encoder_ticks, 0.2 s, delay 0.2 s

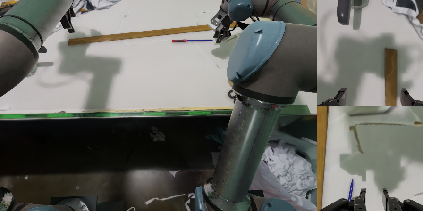R joints 79 -48 72 -114 -91 -110, 755 -307 68, 0 0 -100, -98 -18 0, 30. L joints 83 -53 65 -102 -89 77, 750 346 166, 0 0 -100, 99 11 0, 88. Camera 76 10 778, 42 -3 -91, -3 -100 1
2951,1502,2862,756,1018,795,30,2991,1446,2785,890,1034,2929,88

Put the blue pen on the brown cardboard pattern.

3010,1580,2735,805,1018,954,30,2991,1446,2785,890,1034,2929,88
